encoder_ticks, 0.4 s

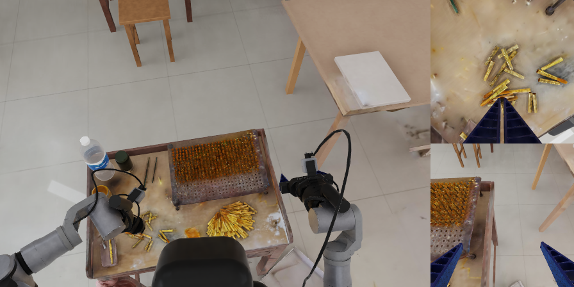R joints -9 -26 -21 -125 -38 78 -94, 455 -339 195, 79 11 -60, 13 -99 -1, 103. L joints -41 68 -48 -116 61 72 64, 352 224 75, 21 -13 -97, -50 -86 0, 6. Camera 6 -50 1248, 48 -2 -88, -6 -100 -2
1946,1747,1809,629,1620,2937,974,103,1581,2821,1504,725,2741,2863,2771,6

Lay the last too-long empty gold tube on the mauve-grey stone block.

1946,1747,1809,629,1620,2937,974,103,1722,2913,1579,633,2703,2843,2590,1
